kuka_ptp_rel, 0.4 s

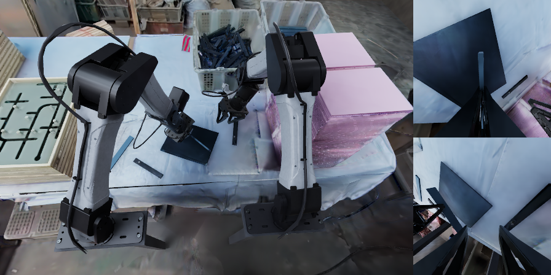R joints 4 142 89 -42 -25 -9, 395 -133 99, -12 42 -90, 17 -88 -43, 53. L joints -27 134 61 4 9 -72, 360 18 70, 24 -30 -92, 65 -66 38, 5. Camera -72 -4 768, 50 -7 -86, -7 -100 4

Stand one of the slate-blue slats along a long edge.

R: PTP_REL {A1 0.59, A2 -3.77, A3 -7.93, A4 7.87, A5 8.06, A6 9.23}
R: GRIP(54.3)
L: PTP_REL {A1 -1.57, A2 -2.91, A3 -3.22, A4 -7.98, A5 -3.86, A6 -8.55}
L: GRIP(0.0)
